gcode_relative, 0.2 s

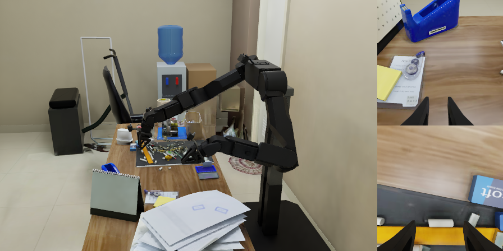R 651 -69 50, 33 7 -94, 22 -97 0, 50. L 434 326 135, 86 -3 -50, -3 -100 1, 20. Camera 533 1733 824, -8 -94 -34, -100 9 0

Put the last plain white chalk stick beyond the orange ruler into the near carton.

T1 G91 G1 X0.0 Y-0.9 Z-16.3 A0.0 B0.0 C0.0 S51.1
T2 G91 G1 X0.0 Y0.0 Z0.0 A0.0 B0.0 C0.0 S19.9
